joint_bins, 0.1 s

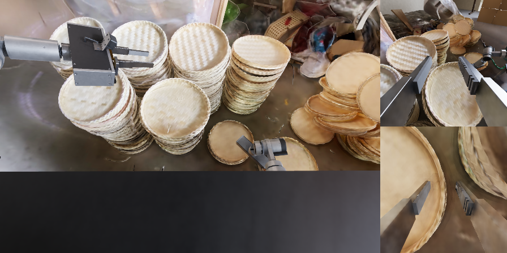R joints 104 -104 -76 -58 -32 56 51, 439 -312 62, 24 -23 -94, -75 -66 -3, 38. L joints -121 -59 128 -127 -61 59 7, 531 117 605, 33 -85 -42, -93 -36 0, 38. Torso joints 123. Base. Camera 145 0 961, 45 0 -89, 0 -100 0

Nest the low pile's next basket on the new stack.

125 124 127 108 130 142 120 105 128 128 128 128 128 128 128 105 128 128 128 128
